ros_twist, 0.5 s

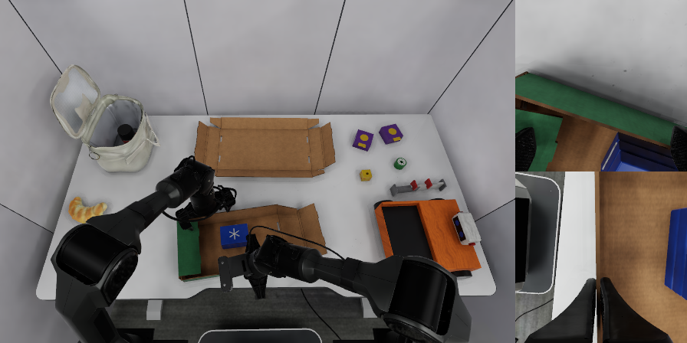R 175 38 50, 9 24 -97, 98 14 12, 3. L 311 146 67, -4 1 -100, 50 -87 -2, 99. Camera 10 19 856, 49 -1 -87, -1 -100 0

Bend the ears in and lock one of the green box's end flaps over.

right_twist: {linear: {x: 0.000, y: -0.001, z: 0.000}, angular: {x: -0.01, y: 0.01, z: -0.01}}
right_gripper: {position: 0.000}
left_twist: {linear: {x: 0.000, y: -0.003, z: 0.011}, angular: {x: 0.31, y: 0.09, z: 0.00}}
left_gripper: {position: 0.099}
